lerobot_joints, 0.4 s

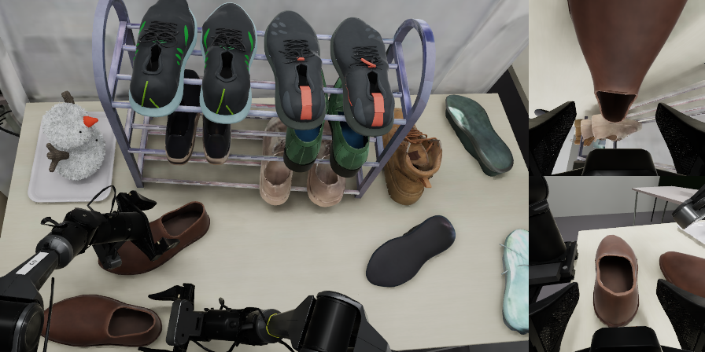R joints 64 118 -42 -17 -50 3, 132 149 78, 14 92 -36, 99 -15 0, 97. L joints -8 102 -47 -68 33 -72, 339 138 99, 31 -56 -76, 86 51 -3, 100. Camera -3 6 1046, 43 -10 -90, -5 -99 9
{"right_j1.pos": 64.5, "right_j2.pos": 117.6, "right_j3.pos": -41.9, "right_j4.pos": -16.9, "right_j5.pos": -49.7, "right_j6.pos": 2.8, "right_grip.pos": 97, "left_j1.pos": -8.0, "left_j2.pos": 101.8, "left_j3.pos": -47.5, "left_j4.pos": -67.7, "left_j5.pos": 33.4, "left_j6.pos": -72.4, "left_grip.pos": 100}

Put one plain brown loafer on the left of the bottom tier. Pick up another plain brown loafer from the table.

{"right_j1.pos": 65.4, "right_j2.pos": 126.6, "right_j3.pos": -47.3, "right_j4.pos": -14.7, "right_j5.pos": -53.8, "right_j6.pos": 0.8, "right_grip.pos": 97, "left_j1.pos": -10.3, "left_j2.pos": 109.2, "left_j3.pos": -46.2, "left_j4.pos": -83.4, "left_j5.pos": 29.3, "left_j6.pos": -55.1, "left_grip.pos": 100}
